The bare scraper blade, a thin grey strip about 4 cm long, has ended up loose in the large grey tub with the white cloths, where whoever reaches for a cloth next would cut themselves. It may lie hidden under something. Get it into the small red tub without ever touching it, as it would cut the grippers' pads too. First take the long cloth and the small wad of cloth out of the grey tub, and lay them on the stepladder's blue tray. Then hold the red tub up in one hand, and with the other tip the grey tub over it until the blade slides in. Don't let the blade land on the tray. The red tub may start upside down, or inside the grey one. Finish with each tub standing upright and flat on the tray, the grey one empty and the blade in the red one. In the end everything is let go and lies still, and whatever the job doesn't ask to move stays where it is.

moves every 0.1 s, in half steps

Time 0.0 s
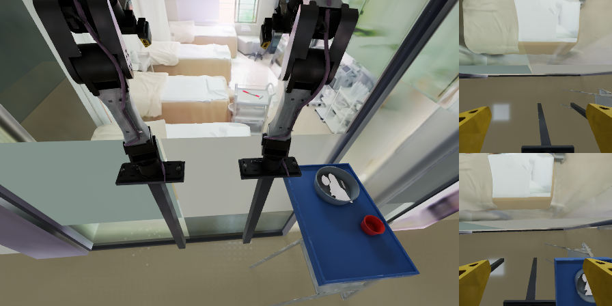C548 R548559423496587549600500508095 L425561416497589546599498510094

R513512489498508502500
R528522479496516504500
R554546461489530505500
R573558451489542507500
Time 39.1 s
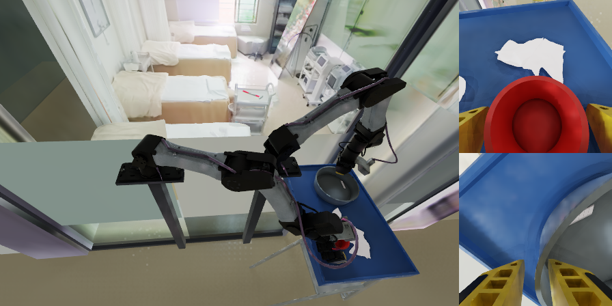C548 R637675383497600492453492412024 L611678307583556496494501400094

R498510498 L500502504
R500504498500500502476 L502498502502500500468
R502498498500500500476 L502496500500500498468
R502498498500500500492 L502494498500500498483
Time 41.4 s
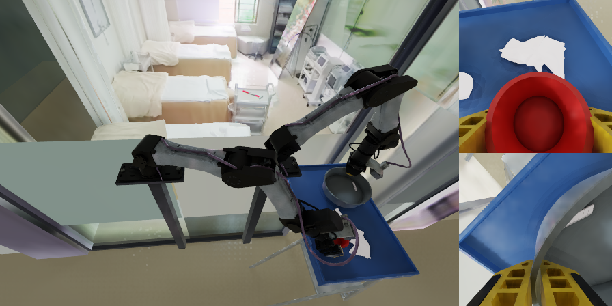C548 R645664373507600495443499418005 L610674308581558496493502400067

R568340422500528456496 L531362491497500492500
R552348419498528460496 L529368491499502492500
R543352414496528463496 L525384492499502494500
R533354413495526465496 L523396494500502496500
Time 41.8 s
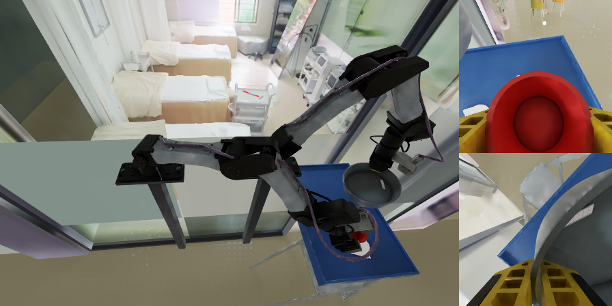C548 R654642361526596494434513426005 L615658306584553495493501400067

R527352410493526465496 L525396492500502496500
R523348412494526463496 L531382491499502492500
R519348411492524463496 L533364491499502490500
R517346411490524463496 L533352491497502488500
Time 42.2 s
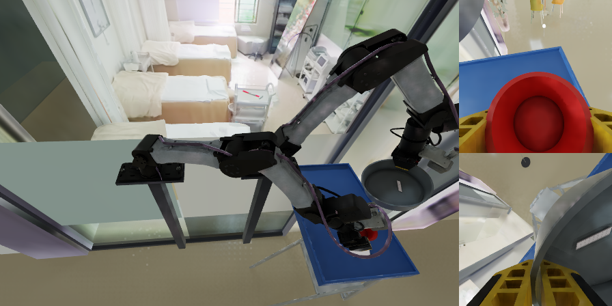C548 R658621348541591489429524433005 L618649305585552494493501400067

R517344409490524463496 L531348491497502486500
R519336409488524461496 L527352493497502488500
R521324410486524456496 L523358494499502488500
R517318409484524454496 L519362496499502490500
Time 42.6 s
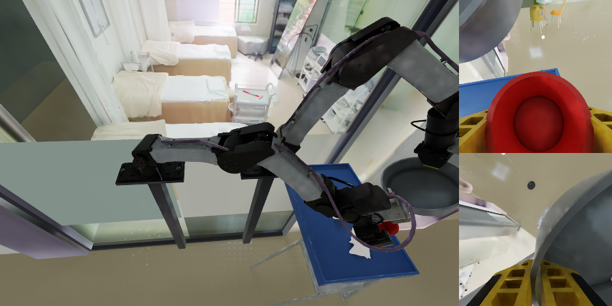C548 R661602335552583481426533441005 L623634304588547494492501400067

R509316408482524454496 L512362497499502490500
R503316408482526454496 L510358499499502490500
R495316407480526454496 L508354499497502488500
R489314406479528452496 L506350499497504488500
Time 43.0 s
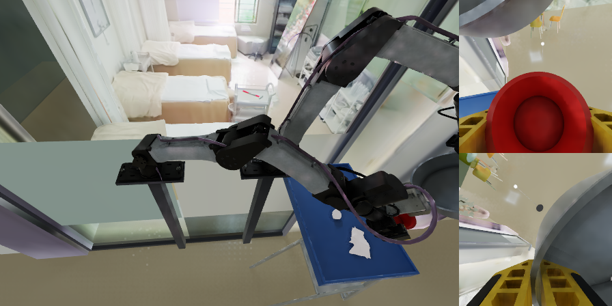C548 R662581321563571469427543447005 L625621303590544493491501400067

R475314407477530451496 L502350500497504488500
R465312408475534449496 L500350502499502488500
R444322414473538449496 L497360506499502488500
R429332421471540449496 L495370506499502490500
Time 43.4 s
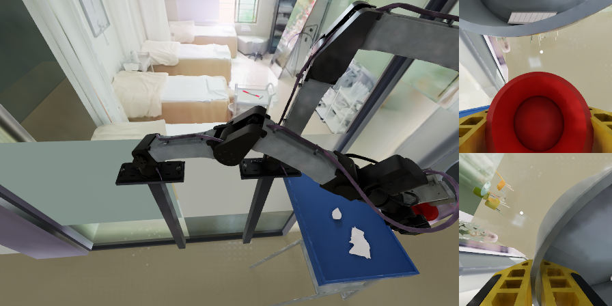C548 R656562309568557454427549453005 L626606303592539492490501400067

R427366441474536457496 L491392507499502492500
R430406459481532466496 L491408507499500494500
R456444476488524477496 L491426507
R475462484494516481496 L493434507
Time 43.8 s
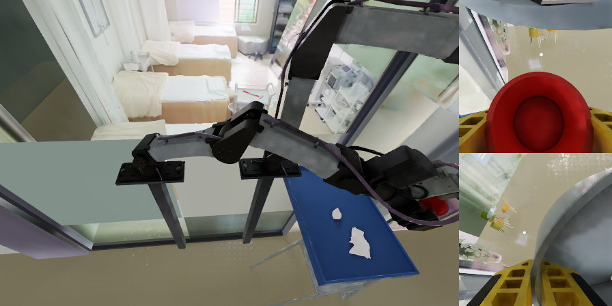C548 R647552304567546442427553457005 L626601303592538491490502401067

R489464487496512483496 L493438507
R491462489496510483496 L493438507499500494500
R491462489496508483496 L493440507499500494500
R493462489496508483496 L493440507499500494500
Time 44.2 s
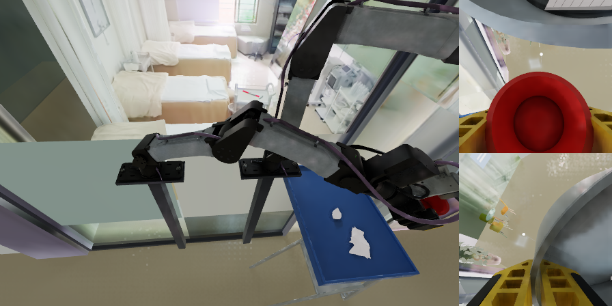C548 R647552303566545440426553459005 L626599303592538491490502401067

R493464491496506483496 L495444506499500494500
R492470495497506488496 L497462506
R494480497497504492496 L499488506
R498490500 L500512504
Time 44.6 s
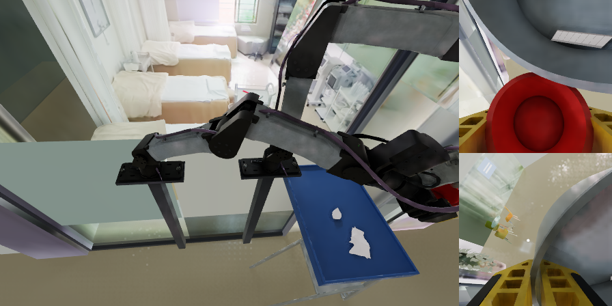C548 R646547302567540437429557460005 L625591303594534491490501401067

L500520502
R502508502 L500518498
R502508502 L500518496
R502508502 L500516498
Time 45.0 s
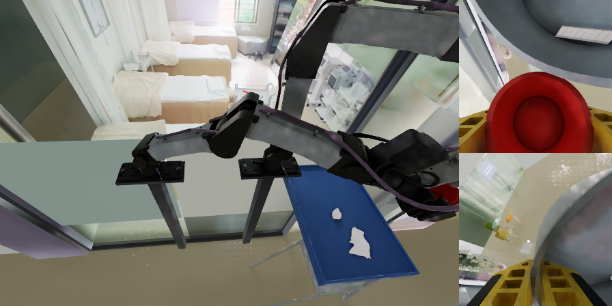C548 R646547302567539437429558460005 L625591304593535491490501401067

R502504502 L500516498
R502502502 L500514498
L500514498
L500514498
L500514498
L500514498
L500514498
L500514498
L500512498
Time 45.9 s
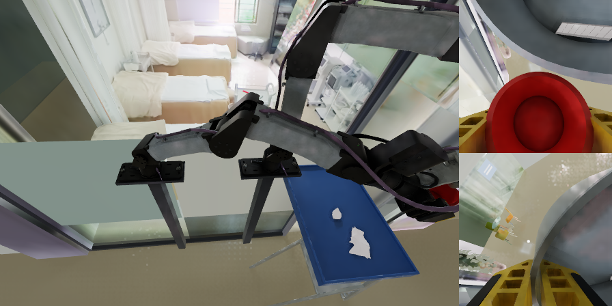C548 R646547302567539437429558460005 L625592304593535491490501401067

L502508498
L502506498
L502506498
L502506498
L502504498
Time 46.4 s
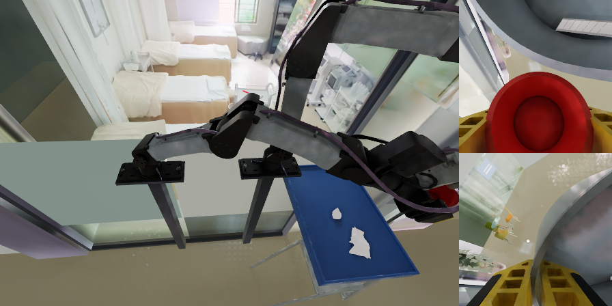C548 R646548302567540437428557460005 L625593304593536491490501401067

hold
L500494498
L500490498
L500488498
L500488500
R497498506495498493496 L500488500
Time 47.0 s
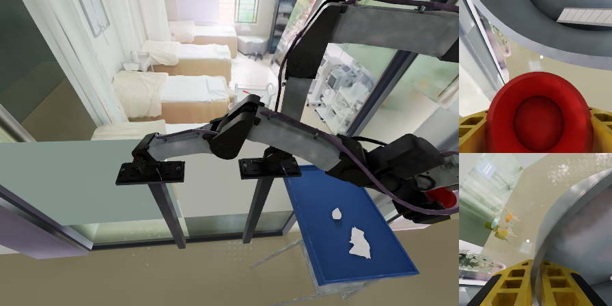C548 R646548302567540437428557460005 L625594304593537491490502401067

R493498511491498487496 L500488500
R486500519484498478496 L500488498
R483490526479500472496 L500488500
R481472530473500463496 L500490500
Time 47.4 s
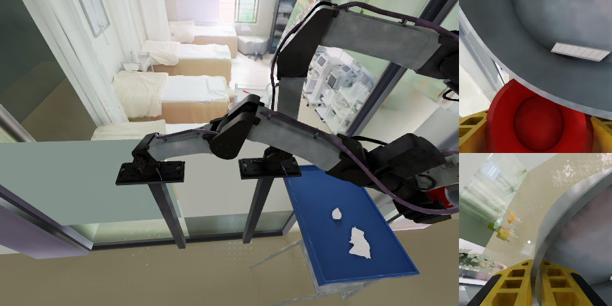C548 R644553305569534436431558456005 L625594304593536491490501401067

R479460526472502459496 L500492500
R474456522470504457496 L500492500
R470456521470504457496 L500492500
R468458523472502457496 L500492500
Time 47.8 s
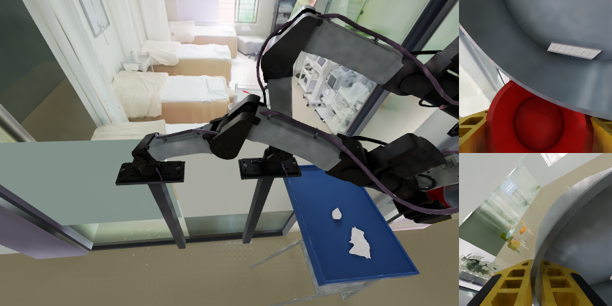C548 R640553309573516434440562449005 L625594304593536491490501401067

R465460525472502457496 L500494500
R463464525472502457496 L500492500
R461468526472502459496 L500494502
R465470525476502461496 L500494500
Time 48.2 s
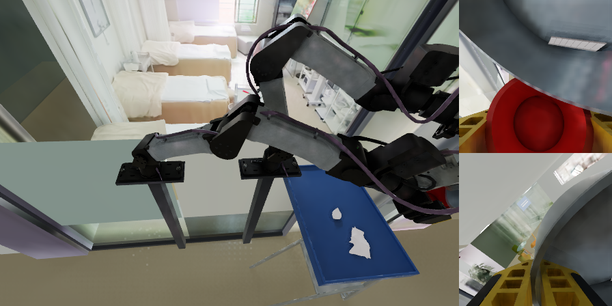C548 R636553312574496433450563441005 L625594304593536491490501401067

R470470523479502466496 L500494500
R478472516486500475496 L500494500
R483472510490500481496 L500492500
R487476507493500487496 L500494502
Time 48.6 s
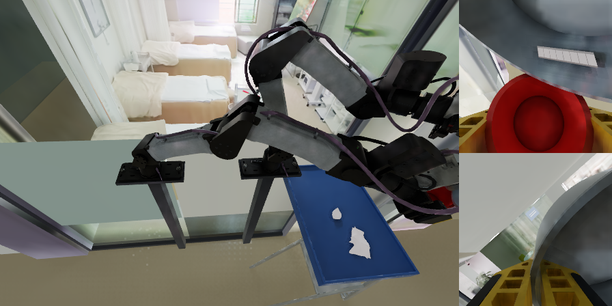C548 R634550314573484433456564437005 L625594304593536491490501401067

R489486507497500492496 L500496500
R491494507 L500496500
R493498507 L500496500
R493500507 L500496500
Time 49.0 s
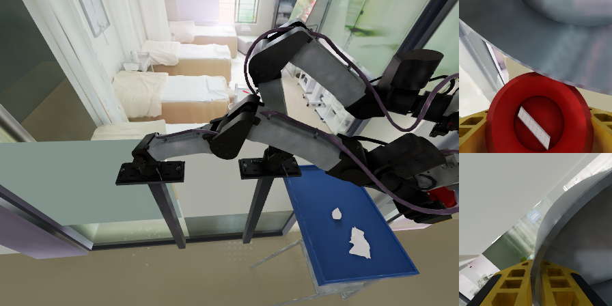C548 R633549314572482433457565437005 L625594304593536491490501401067

R496500504 L500496500
hold
hold
hold
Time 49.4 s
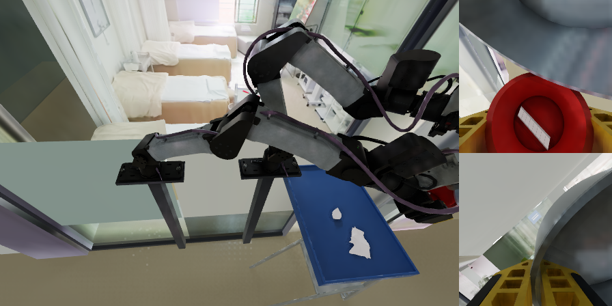C548 R632549314572481433458565437005 L626593304593536491490501401067

hold
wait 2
R520508500 L500516500
R538514500 L500532500
R574542501500498502496 L500554500500500504500
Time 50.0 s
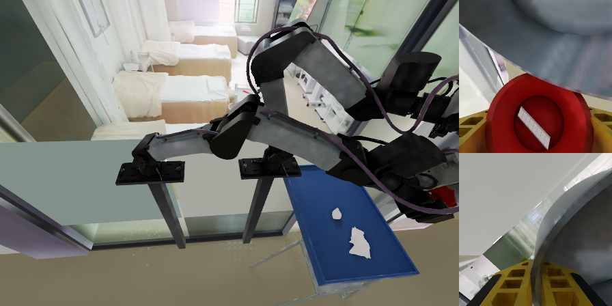C548 R635551315572482433457565437005 L626594304593535491490501401067

R600560502502496502496 L500578500499500508500
R612578507507496507496 L500592500499498510500
R611586513511496507496 L500606500499498510500
R600586522519498510496 L498638502501498514500
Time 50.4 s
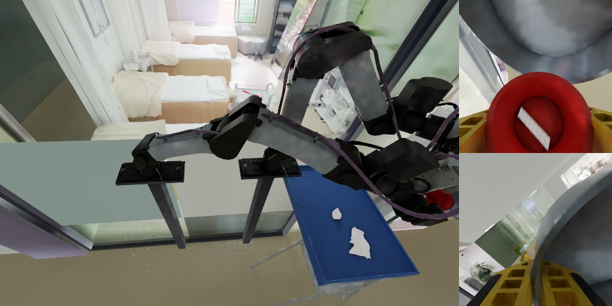C548 R652569317576493435452561437005 L626597303593535491490501401067

R594594525525498514496 L494666503502498520500
R577614534532500525496 L490680503502498522500
R565638538537500536496 L484684502502498524500
R543656548540502546496 L480676504502496522500
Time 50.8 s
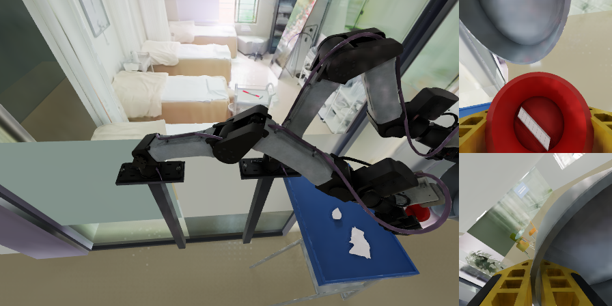C548 R664585324578511438446563444005 L625614304591541492490501401067

R527668555543502554496 L477666506500496520500
R506672561544504561496 L473664509500496518500
R492672563544504565496 L469666513500496518500
R473676566546504567496 L463668512500496518500
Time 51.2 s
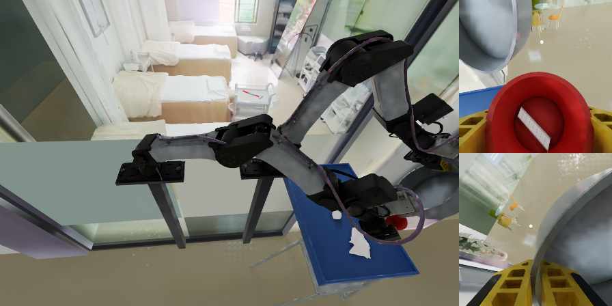C548 R668607334572542445431556454005 L622629304589545492491501400067

R461678571545504569496 L458670514502496520500
R448678575545504571496 L454668516502496520500
R440674579543502573496 L452664517502494518500
R432668582543502573496 L452664515500494518500
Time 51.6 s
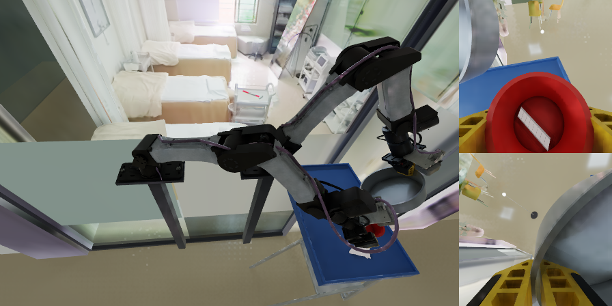C548 R663630346555573458417541462005 L618645306586550493491501400067

R424662581543502573496 L452664517500494516500
R420658583541504572496 L456658516500494516500
R416656582539504572496 L458652516503496514500
R416652582539502572496 L462636514501496512500
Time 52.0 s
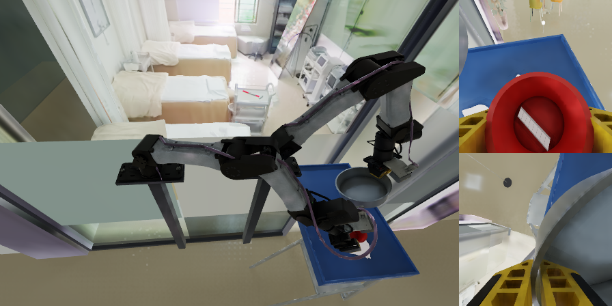C548 R657652359530592476408521466005 L614662307584554494492501400067

R416648580537502574496 L471620513501496510500
R427626565532502565496 L479596510501496506500
R437604552526502559496 L485578507
R444574535519504548496 L485566507
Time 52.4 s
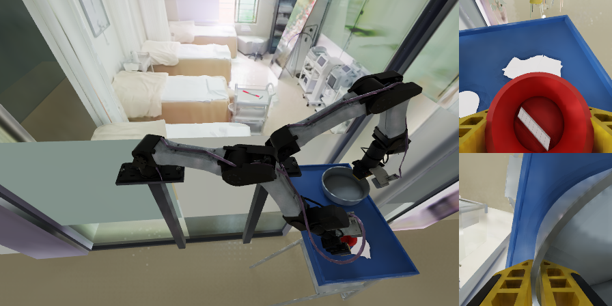C548 R653669369508599491406504466005 L613670307583555494492501400067

R451558523514504542496 L485566509499496506500
R451546511507504535496 L481564508501496506500
R453538505503504528496 L479562510501496508500
R452532501502506524496 L475560510501496510500
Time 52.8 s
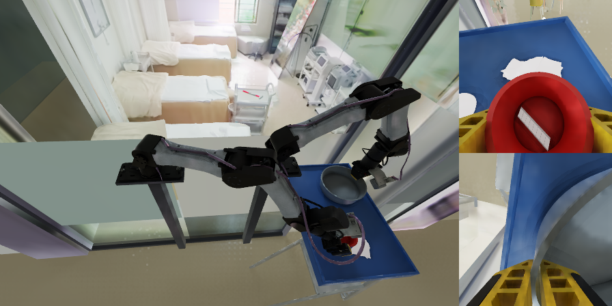C548 R653672371501600495406499465005 L614671307584554494492501400067

R456530500502506520496 L475558510501496510500
R458530500502506520496 L475558510501496508500
R458528498500506520496 L475558510501496510500
R462526496500506518496 L477554508501498508500
